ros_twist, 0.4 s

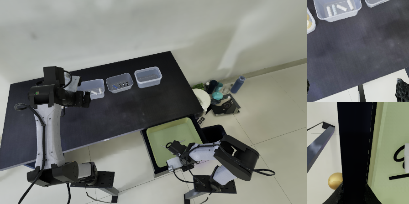R 113 -164 -61, 7 -1 -100, 93 36 6, 18. L 278 352 316, 51 0 -86, -2 -100 -1, 94. Camera -138 17 960, 55 0 -84, 3 -100 2

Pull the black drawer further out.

right_twist: {linear: {x: 0.018, y: 0.006, z: 0.001}, angular: {x: 0.01, y: -0.02, z: -0.01}}
right_gripper: {position: 0.046}
left_twist: {linear: {x: 0.000, y: 0.000, z: 0.000}, angular: {x: 0.00, y: 0.00, z: 0.00}}
left_gripper: {position: 0.094}
